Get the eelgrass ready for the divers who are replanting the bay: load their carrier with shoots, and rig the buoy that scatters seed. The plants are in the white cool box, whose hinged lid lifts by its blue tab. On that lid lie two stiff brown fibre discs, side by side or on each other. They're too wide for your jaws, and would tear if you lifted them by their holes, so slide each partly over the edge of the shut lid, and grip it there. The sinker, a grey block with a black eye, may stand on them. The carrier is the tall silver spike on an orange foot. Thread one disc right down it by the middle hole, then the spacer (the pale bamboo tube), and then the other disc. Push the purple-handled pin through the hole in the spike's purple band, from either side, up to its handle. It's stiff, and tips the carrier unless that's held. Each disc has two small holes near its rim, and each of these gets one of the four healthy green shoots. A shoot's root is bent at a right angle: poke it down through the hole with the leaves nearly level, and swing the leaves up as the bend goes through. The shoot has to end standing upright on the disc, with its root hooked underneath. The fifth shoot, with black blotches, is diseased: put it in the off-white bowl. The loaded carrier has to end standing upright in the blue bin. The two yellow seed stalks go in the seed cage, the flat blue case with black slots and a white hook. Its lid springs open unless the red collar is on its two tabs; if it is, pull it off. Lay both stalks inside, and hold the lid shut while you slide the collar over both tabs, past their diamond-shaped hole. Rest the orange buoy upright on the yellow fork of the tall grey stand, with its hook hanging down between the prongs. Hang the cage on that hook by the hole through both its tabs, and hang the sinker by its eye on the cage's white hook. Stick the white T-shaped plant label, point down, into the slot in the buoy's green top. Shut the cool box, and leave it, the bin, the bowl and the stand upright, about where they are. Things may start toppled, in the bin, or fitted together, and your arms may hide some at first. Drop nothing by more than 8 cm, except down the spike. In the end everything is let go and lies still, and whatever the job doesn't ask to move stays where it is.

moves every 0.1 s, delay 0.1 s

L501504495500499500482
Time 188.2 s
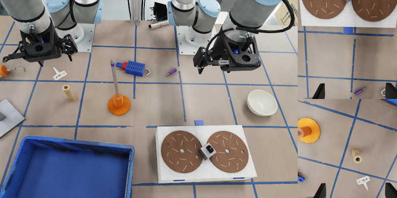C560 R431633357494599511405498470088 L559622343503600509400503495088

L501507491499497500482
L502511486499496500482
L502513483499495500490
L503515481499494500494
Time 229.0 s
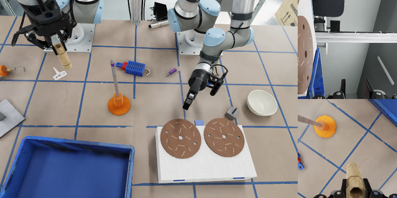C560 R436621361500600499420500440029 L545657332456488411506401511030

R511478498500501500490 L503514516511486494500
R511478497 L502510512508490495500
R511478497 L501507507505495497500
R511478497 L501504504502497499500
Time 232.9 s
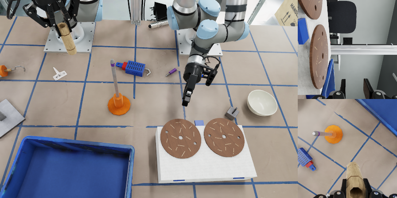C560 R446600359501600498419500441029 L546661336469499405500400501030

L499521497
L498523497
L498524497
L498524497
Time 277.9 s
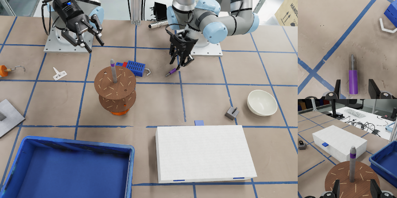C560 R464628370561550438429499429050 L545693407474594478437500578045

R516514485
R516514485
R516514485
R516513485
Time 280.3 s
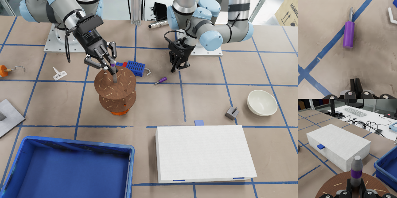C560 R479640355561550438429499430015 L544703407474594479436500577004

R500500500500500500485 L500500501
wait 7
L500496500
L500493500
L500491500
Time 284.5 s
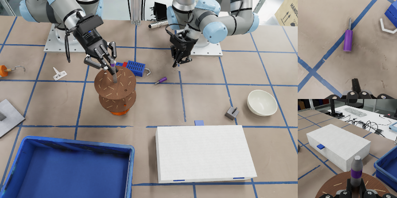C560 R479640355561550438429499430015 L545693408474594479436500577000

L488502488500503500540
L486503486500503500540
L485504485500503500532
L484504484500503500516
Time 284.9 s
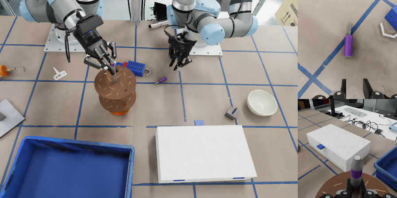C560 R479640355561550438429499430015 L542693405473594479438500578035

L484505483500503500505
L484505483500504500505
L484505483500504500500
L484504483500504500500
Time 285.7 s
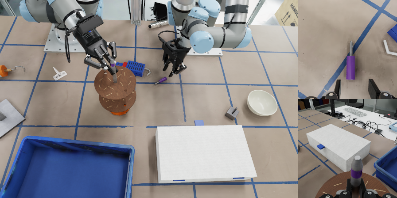C560 R479640355561550438429499430015 L535695397472594481442500582045

L486511486
L489514489500503500500
L492516492
L495517495
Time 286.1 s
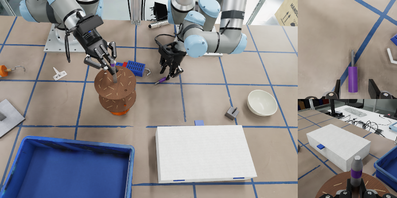C560 R479640355561550438429499430015 L532697394472594481444500583045

L497517497
L498516499
L499512500
L499508501
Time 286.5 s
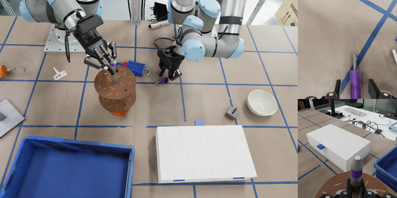C560 R479640355561550438429499430015 L531701393472594481445500583045

L499505501500500500460
L499503501500500500460
L499502501500500500460
L499501501
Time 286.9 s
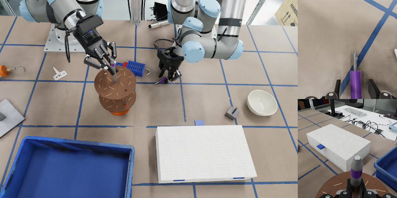C560 R479640355561550438429499430015 L531702393472594481445500584039

L499501501500500500468
L500501501500500500484
L500501501500500500484
L500501501500500500484
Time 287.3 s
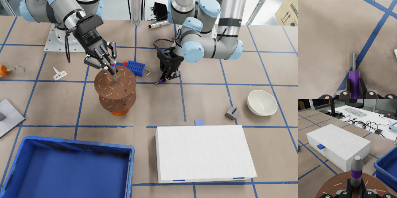C560 R479640355561550438429499430015 L531703393472594481445500583016

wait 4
L500496501
L500491501
L500486501
L500481501
L500479500
L500479500
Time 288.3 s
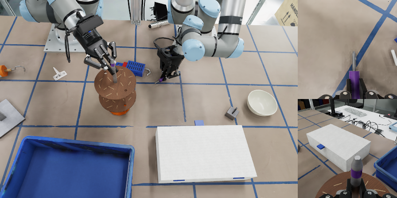C560 R479640355561550438429499430015 L531700393472594482445500583016

L500478500
L500478500
L500483500
L500488499
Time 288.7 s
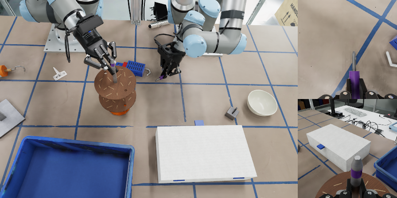C560 R479640355561550438429499430015 L531695393472594482445500583016

L500493499
L500496499
hold
hold
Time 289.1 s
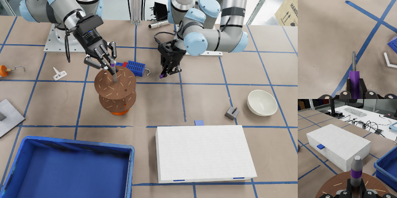C560 R479640355561550438429499430015 L531693393472594481445500583016

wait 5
L499499498
L497494491500503500490
L494486480500506500490
L489476468500510499490
L483464456501514499490
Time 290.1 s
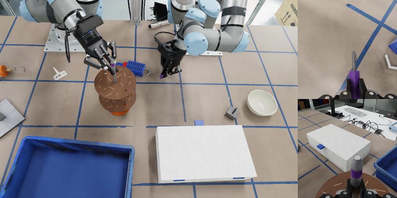C560 R479640355561550438429499430015 L530691391471594482447500584016

L477453446501517499490
L472443439501520500490
L467435436500523500490
L463428436500525500490
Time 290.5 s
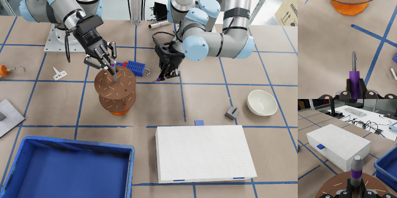C560 R479640355561550438429499430015 L525681379470594486458500591016

L459422438500527500490
L456419444500528500490
L455417451500528501490
L455418459500527501490
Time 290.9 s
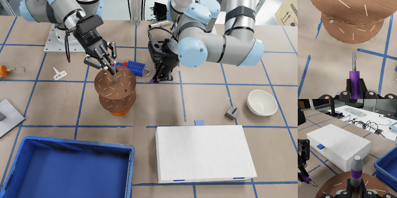C560 R479640355561550438429499430015 L516662363468594492479500598016

L456422468500526501490
L459427476500525501490
L463435484500522501490
L468444490500519501490
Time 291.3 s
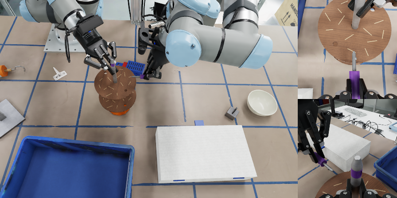C560 R479640355561550438429499430015 L505643355466594500500501600016

L474455495500516501490
L481468498501512501490
L488480499501508501490
L493489500501504500490
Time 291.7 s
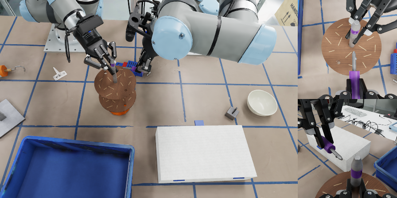C560 R479640355561550438429499430015 L499631353466594504514501599016

L496495500
L498499500
hold
hold
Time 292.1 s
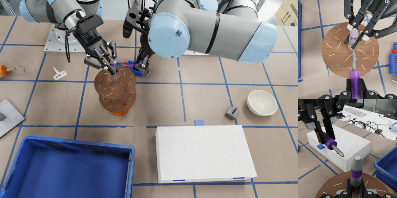C560 R479640355561550438429499430015 L498629353466594506517500599016

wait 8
L496499500
L493499501
L489500502
L487500502
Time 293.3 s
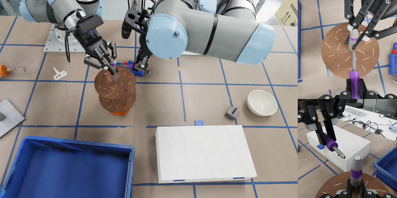C560 R479640355561550438429499430015 L497629353466594506517500599016

L487500502
L488500502
L489500502
L490500502
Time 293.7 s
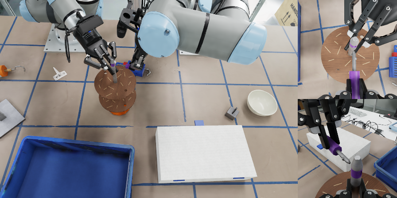C560 R479640355561550438429499430015 L494629353466594506517500599016

L491500501
L492500501
L492500501
L492500501
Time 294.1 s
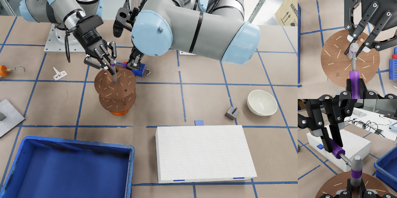C560 R479640355561550438429499430015 L492629354466594506517500599016

L492500501
L492500501
L492500501
L493500501
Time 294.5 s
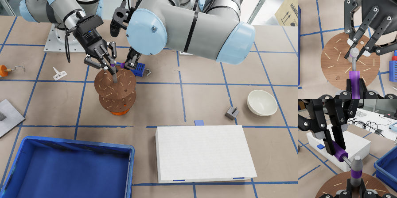C560 R479640355561550438429499430015 L490629354466594506517500599016

L493500501
L494500501
L494500501
L495500501
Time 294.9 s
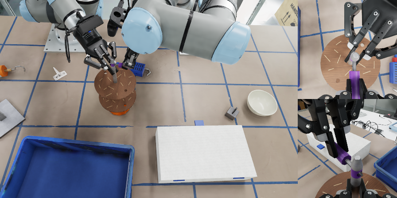C560 R479640355561550438429499430015 L488629354466594506517500599016

L495500501
L495500501
L496500501
L496500501
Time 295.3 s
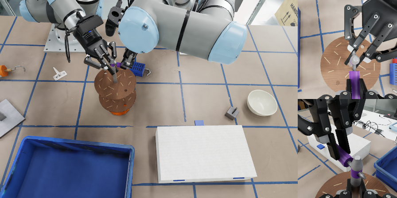C560 R479640355561550438429499430015 L487629354466594506517500599016

L497500501
L496500501
L496500501
L496500501
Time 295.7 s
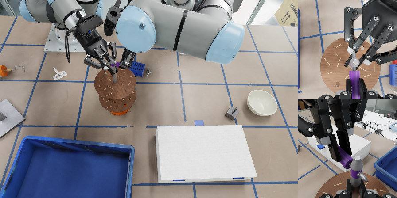C560 R479640355561550438429499430015 L486629355466594506517500599016

L496500501
L496500501
L497500500
L498500500
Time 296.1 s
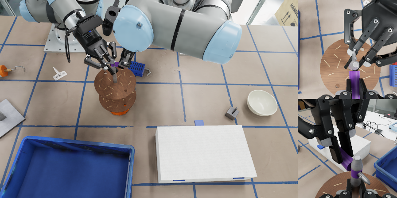C560 R479640355561550438429499430015 L485629355466594506517500599016

hold
hold
hold
hold
R500500500500500500530 L499500500500501499525
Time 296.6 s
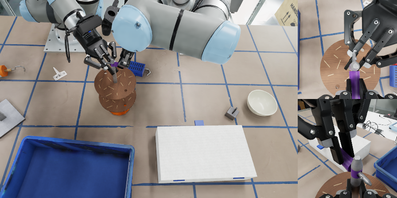C560 R479640355561550438429499430015 L485629355466594506517500599016

R500500500500500500530 L499500500500501499525
R500500500500500500530 L499500500500501499525
R500500500500500500530 L500500500500500500525
R500500500500500500528 L500500500500500500519
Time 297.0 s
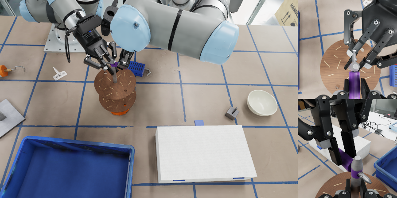C560 R479640355561550438429499430025 L485629355466594506517500599030

R500500500500500500513
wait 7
R497497503 L504496500
R493494507 L508492499
R490491510 L512488499
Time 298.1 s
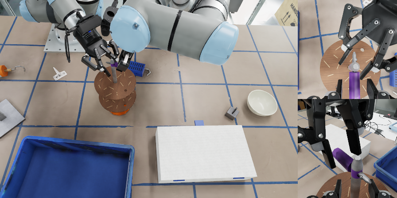C560 R479640355561550438429499430045 L485630355466594506517500599040

R487489513501499501500 L515486499
R488486512502497504500 L515491497495496505520
R489484511504496507500 L515497496491492511520
R492481508506494510495 L515503496487489516520
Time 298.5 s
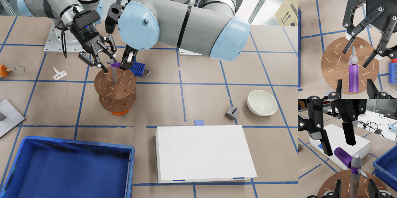C560 R476637358561551439430499429045 L488627354465594505516501599040

R494479506507492513495 L514507495485487520520
R495477504508491516495 L515509496483486522508
R497477504508490517490 L515509496482486523500
R497476504509489518500 L516510496481487523500
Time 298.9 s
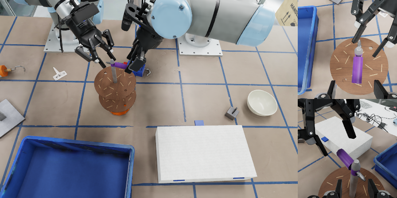C560 R475633359559560446434497425042 L491628353452587490505514599060

R498476504509489518500 L516510496480488523500
R498476503510488520500 L516511496479489523500
R498476503510487521504 L517511496478490523500
R500480501511486523505 L517511496477492522500
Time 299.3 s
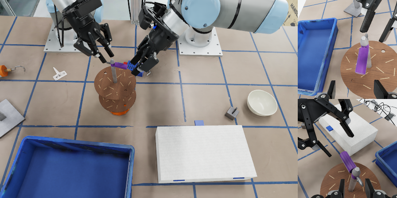C560 R474627360553572456442493419035 L495631352438573471490529595060

R501484499512485524505 L518511496477493522500
R502489498513485525505 L519511496476495521500
R503492497513484526500 L519511496476496520500
R502495497510488520500 L515509497481498515500
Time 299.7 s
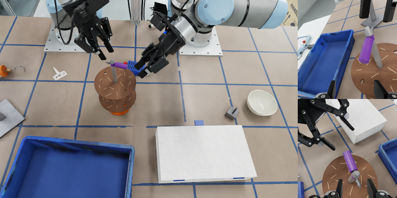C560 R474623360542585470454492412041 L499634350428553455477543587060

R503497497510488521500 L515509497481499513500
R503497496511487521500 L515509497480501513500
R503498497508490517500 L512507498484501510500
R503498496509489519500 L513508498482502509500
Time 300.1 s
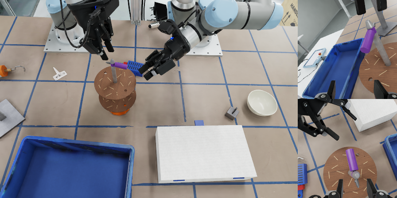C560 R475622359529594482465493407040 L503636349423535446470554579060

R503498496510488520500 L514509498481503509500
R502498497508490516500 L512508498484502507500
R503498496509489518500 L513509498483504506500
R503498496510488520500 L514510498481505506500
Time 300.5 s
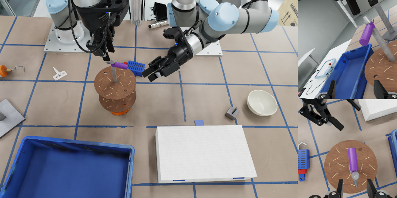C560 R476622358515598491474495404040 L506638348420521444467562571060

R502498497508490516500 L511508498485504504500
R502499498506493512500 L513509498483506504500
R501499499504495507500 L514510498482507503500
R500500499502498504500 L512509498486506502500
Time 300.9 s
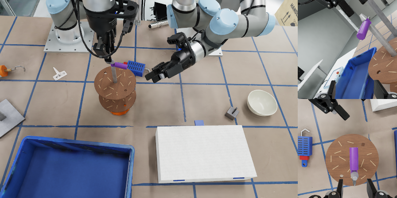C560 R476621357503600499482499402040 L509640348417509445466570562060

L514510498484507500500
L515511498483508499500
L512509498486507499500
L513511498485508497500
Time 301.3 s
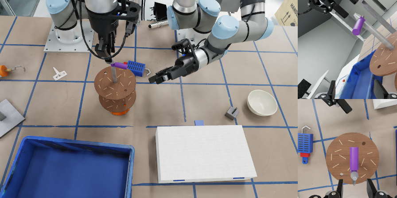C560 R476621357500600500484500401040 L512642347414501449469578554060

L514512497484509496500
L512510498487508496500
L513511497486509495500
L514512497485510493500
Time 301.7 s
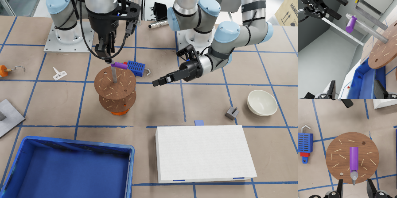C560 R476621357500600500484500401040 L515645347411497455474585546060

L512510498488508494500
L513511498487509492500
L515512497486510490500
L512510498489508491500
